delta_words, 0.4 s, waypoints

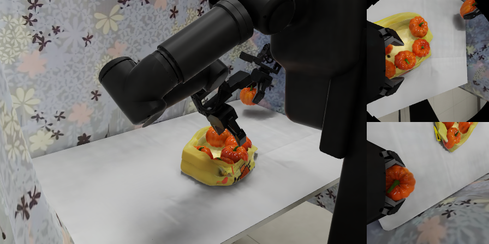R 271 524 1469, -44 89 -14, -30 0 95, 82. L 145 488 1019, 40 88 25, 54 -1 -84, 88. Camera 592, 0 39 92, 100 0 0

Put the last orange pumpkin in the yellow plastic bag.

R left 55 up 39 near 92 ccw 3 tipleft 1 close 6 L left 101 up 57 near 49 tipaway 1 ccw 7 tipleft 1 open 1
